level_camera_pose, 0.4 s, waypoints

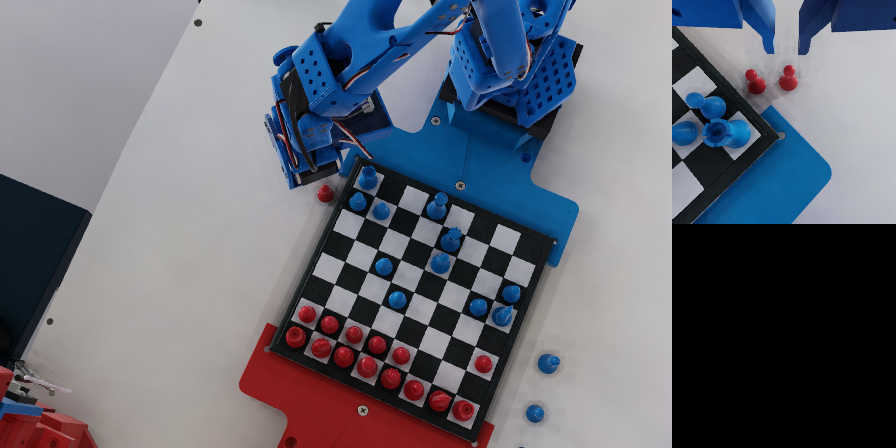R -24 682 232, -1 100 -3, -33 2 94, 10. Camera 725, 0 97 26, 100 0 0
R494670308499600497467502594010

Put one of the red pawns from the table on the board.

R494671308499600497467502594010
